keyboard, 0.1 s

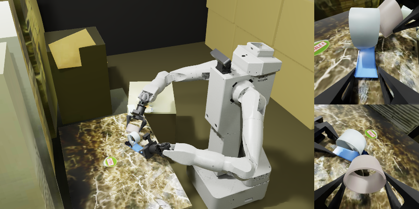R -150 1231 1531, -34 65 -68, -94 -15 32, 84. L -86 1289 1394, -66 51 55, 64 -1 77, 54. Base. Camera 1307, 0 56 83, 100 0 0

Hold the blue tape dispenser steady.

R> a2 f1 s2 i2 q1 x6 L> a1 s1 x6
